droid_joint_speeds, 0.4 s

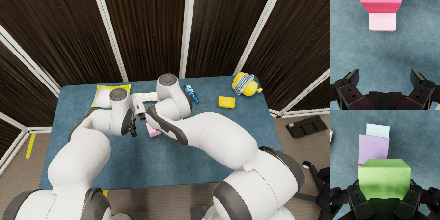R joints 17 4 7 -125 2 130 45, 498 -23 212, 0 3 -100, -92 -38 -2, 66. L joints -13 -2 2 -139 0 137 18, 473 159 174, 0 1 -100, -96 -27 0, 85. Camera 67 -1 1129, 46 -2 -89, -8 -100 -2

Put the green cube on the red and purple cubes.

[0.00, 0.10, -0.01, 0.06, -0.02, 0.04, 0.04, 0.38, 0.00, 0.00, 0.00, 0.00, 0.00, 0.00, 0.00, 0.00]
